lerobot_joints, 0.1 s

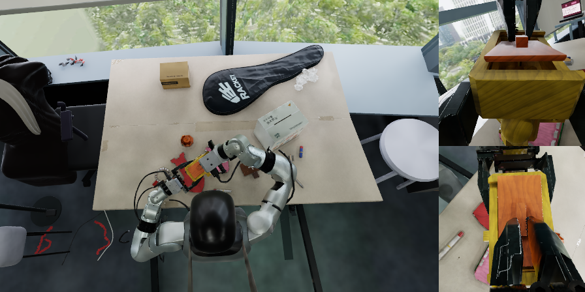R joints -90 -51 42 -15 38 35 72, 224 32 222, -17 67 -72, 81 52 29, 8. L joints 10 43 6 -41 -31 -2 -35, 218 63 183, 51 -85 13, -78 -52 -34, 62. Camera 3 -15 1039, 33 -2 -94, -6 -100 0
{"right_j1.pos": -89.6, "right_j2.pos": -50.7, "right_j3.pos": 42.0, "right_j4.pos": -15.3, "right_j5.pos": 38.2, "right_j6.pos": 35.3, "right_j7.pos": 72.2, "right_grip.pos": 10, "left_j1.pos": 9.9, "left_j2.pos": 42.8, "left_j3.pos": 6.2, "left_j4.pos": -41.5, "left_j5.pos": -31.2, "left_j6.pos": -2.4, "left_j7.pos": -35.2, "left_grip.pos": 76}

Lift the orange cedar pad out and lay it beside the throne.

{"right_j1.pos": -94.1, "right_j2.pos": -51.6, "right_j3.pos": 40.3, "right_j4.pos": -15.8, "right_j5.pos": 40.6, "right_j6.pos": 38.9, "right_j7.pos": 74.1, "right_grip.pos": 0, "left_j1.pos": 9.9, "left_j2.pos": 42.8, "left_j3.pos": 6.2, "left_j4.pos": -41.5, "left_j5.pos": -31.2, "left_j6.pos": -2.4, "left_j7.pos": -35.3, "left_grip.pos": 26}
